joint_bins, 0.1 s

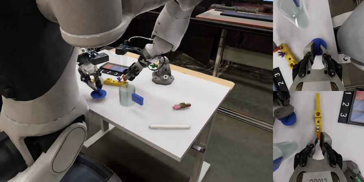R joints 8 -80 -60 -74 -24 -42 -19, 381 9 44, -28 61 -74, 93 35 -6, 5. L joints 21 -42 24 -114 46 -20 -14, 236 38 44, -11 -66 -74, -99 17 0, 12. Camera -253 -539 490, 67 52 -53, 61 -79 0

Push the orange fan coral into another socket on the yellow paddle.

128 128 128 128 128 128 128 0 128 128 128 128 128 128 128 0
